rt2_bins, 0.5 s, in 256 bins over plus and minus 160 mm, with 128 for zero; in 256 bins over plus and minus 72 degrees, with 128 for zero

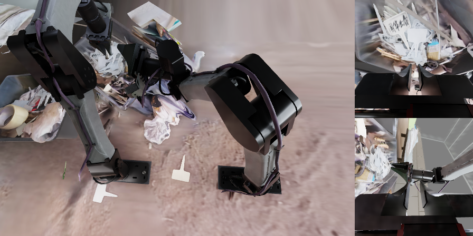R 376 214 184, 17 99 2, -18 1 98, 30. L 455 330 98, 14 12 -98, 1 -99 -12, 18. Camera 40 -7 573, 29 7 -95, 6 -100 -5

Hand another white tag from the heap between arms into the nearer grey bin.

0 128 128 128 128 128 128 166 129 129 128 128 128 128 201
